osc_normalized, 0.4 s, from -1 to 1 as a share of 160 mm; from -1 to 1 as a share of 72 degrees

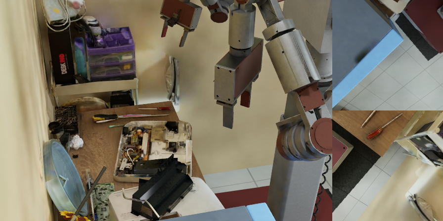R 396 -414 310, 27 4 -96, 62 -77 14, 84. L 424 415 522, -4 -2 -100, -68 -73 5, 84. Base. Camera 767 1297 1158, -16 -81 -56, -98 20 0

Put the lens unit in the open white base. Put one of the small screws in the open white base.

[0.000, 0.000, 0.000, 0.000, 0.000, 0.000, -1.00, 0.000, 0.000, 0.000, 0.000, 0.000, 0.000, -1.00, 0.127, -0.033, 0.000]
